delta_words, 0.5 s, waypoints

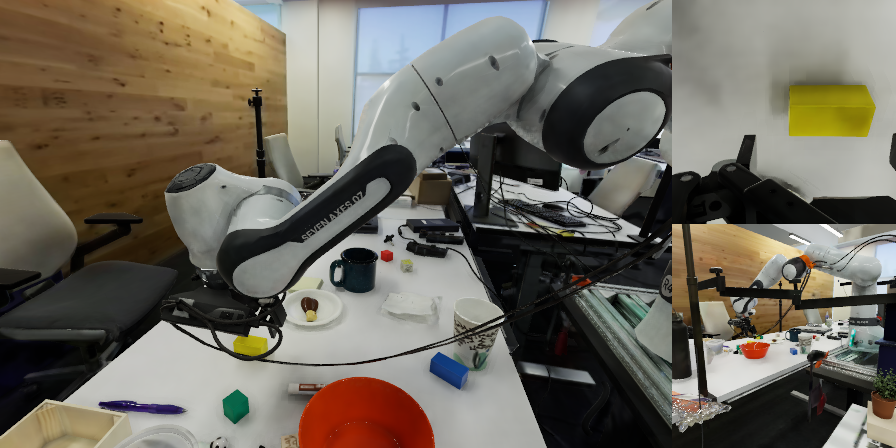R -156 406 531, 9 94 32, -97 1 24, 88. Camera 460, 0 33 95, 100 -1 0

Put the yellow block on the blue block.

R left 7 down 27 away 1 tipaway 1 cw 1 tipleft 1
